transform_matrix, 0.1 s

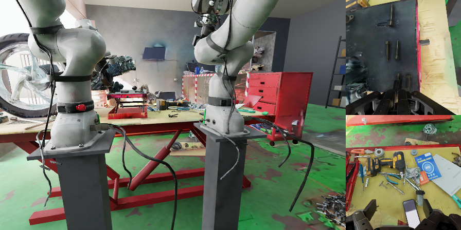R 349 -352 384, 46 1 -89, -1 -100 -2, 90. L 339 216 172, 21 -28 -94, -97 7 -23, 5. Camera -685 87 233, 95 -22 -22, -23 -97 0
right matrix: 0.888 -0.011 0.459 0.349 -0.019 -1.000 0.012 -0.352 0.459 -0.019 -0.888 0.384; gripper: 0.090
left matrix: -0.128 -0.970 0.207 0.339 -0.959 0.068 -0.276 0.216 0.254 -0.234 -0.939 0.172; gripper: 0.005

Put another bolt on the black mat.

left matrix: -0.122 -0.971 0.204 0.343 -0.961 0.064 -0.270 0.218 0.249 -0.229 -0.941 0.172; gripper: 0.000
